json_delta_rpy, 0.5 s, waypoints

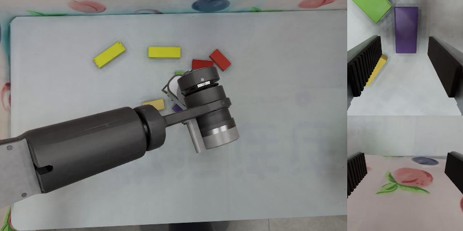R 468 -395 329, 3 -3 -100, 100 1 3, 75. L 476 40 58, 0 0 -100, -70 -71 0, 49. Camera 411 87 737, 5 -3 -100, -4 -100 3

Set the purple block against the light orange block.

{"right": {"rotation": {"roll": 0.0, "pitch": 0.0, "yaw": 0.1}}, "left": {"position": {"x": -0.5, "y": 1.4, "z": -36.6}, "rotation": {"roll": 0.2, "pitch": -0.1, "yaw": -0.1}, "grip": 0.69}}
